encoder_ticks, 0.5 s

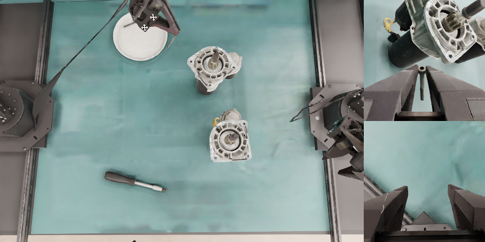R joints 46 -49 51 0 64 1, -139 -327 200, -29 30 -91, 71 70 1, 39. L joints 42 12 13 -67 62 61, 179 20 195, -42 -76 -51, -80 5 59, 7. Camera -164 13 799, 19 -2 -98, 1 -100 2
2573,1492,2624,2045,2771,2060,39,2525,2179,2194,1282,2749,2738,7

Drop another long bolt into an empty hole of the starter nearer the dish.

2573,1492,2624,2045,2771,2060,40,2513,2293,2059,1092,2908,3282,0
